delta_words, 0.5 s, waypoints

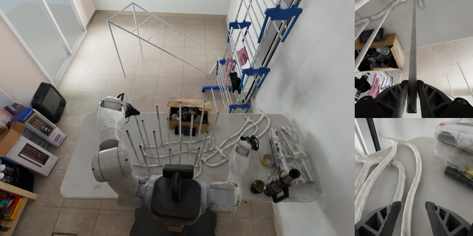R 590 1304 679, 59 55 59, 70 0 -71, 36. L -243 894 658, 16 81 56, -96 0 28, 11. Camera 1379, 1 83 56, 100 -1 0

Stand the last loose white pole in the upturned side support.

R right 0 tipaway 0 close 1 L up 1 away 1 tipaway 0 close 11
